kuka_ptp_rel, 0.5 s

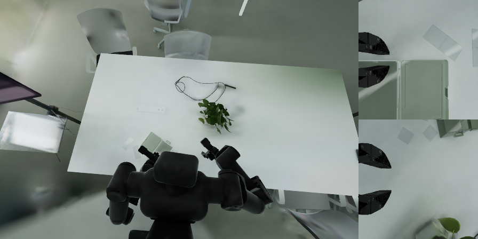R joints 18 -44 15 -148 -30 89 0, 225 -205 150, 24 16 -96, 70 -71 6, 47. L joints 38 11 -15 -120 73 7 75, 152 197 47, 10 18 -98, 86 -50 0, 23. Camera 67 -8 1360, 31 2 -95, 7 -100 0

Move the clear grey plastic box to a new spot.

R: PTP_REL {A1 -41.50, A2 1.21, A3 40.32, A4 29.80, A5 -68.46, A6 -5.07, A7 -62.36}
R: GRIP(25.7)
L: PTP_REL {A1 -1.89, A2 3.73, A3 -3.56, A4 2.48, A5 2.25, A6 -5.11, A7 -0.50}
L: GRIP(0.0)
